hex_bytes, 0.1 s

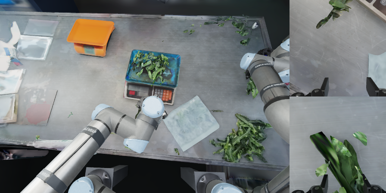R 626 897 447, 0 100 0, 99 0 -16, 53. L -2 803 150, 0 100 0, 90 0 44, 62. Camera 942, -6 93 35, 100 6 0

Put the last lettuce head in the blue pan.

7F57567018008008006578008008008008008004A1
